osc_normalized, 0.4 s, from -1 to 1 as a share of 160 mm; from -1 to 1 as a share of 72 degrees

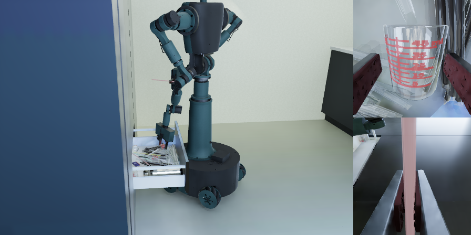R 305 2 419, -28 96 0, -1 0 100, 5. L 200 241 32, 14 4 -99, 97 -23 12, 53. Base. Camera -985 1768 943, 54 -77 -34, -82 -57 0

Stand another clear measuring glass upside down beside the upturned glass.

[0.000, 0.000, 0.000, 0.000, 0.000, 0.000, 0.94, 0.003, -0.003, -0.023, -0.002, -0.001, 0.001, -0.24, 0.000, 0.000, 0.000]
